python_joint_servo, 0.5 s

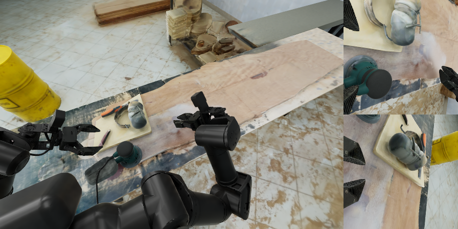R joints 20 -37 -60 -145 -4 87 86, 314 -425 179, 65 40 -65, 40 -90 -15, 28. L joints -54 25 -38 -127 28 85 -59, 365 -74 182, -8 -75 -65, -99 0 12, 91. Camera -10 -240 793, 50 -24 -83, -44 -90 0
right.servo_j([0.349, -0.651, -1.043, -2.525, -0.067, 1.515, 1.510])
right.gripper.move(0.028)
left.servo_j([-0.946, 0.432, -0.655, -2.215, 0.481, 1.488, -1.022])
left.gripper.move(0.091)

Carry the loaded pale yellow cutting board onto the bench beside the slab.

right.servo_j([-0.303, -1.149, -0.200, -1.781, -0.760, 1.513, 1.069])
right.gripper.move(0.027)
left.servo_j([-1.077, 0.574, -0.690, -1.851, 0.474, 1.398, -1.139])
left.gripper.move(0.061)
